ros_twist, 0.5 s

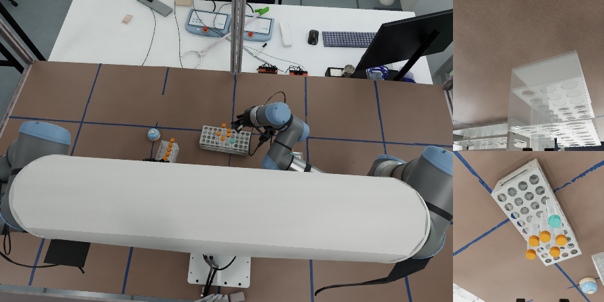R 507 -28 274, 34 48 -81, -82 57 -1, 36. L 363 294 101, 70 -46 -54, 55 83 0, 15. Camera -151 -27 1394, 42 3 -91, 7 -100 0

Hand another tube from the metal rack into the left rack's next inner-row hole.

right_twist: {linear: {x: -0.001, y: -0.004, z: -0.006}, angular: {x: 0.39, y: -0.29, z: 0.01}}
right_gripper: {position: 0.035}
left_twist: {linear: {x: 0.000, y: -0.002, z: -0.007}, angular: {x: 0.02, y: 0.02, z: 0.00}}
left_gripper: {position: 0.000}
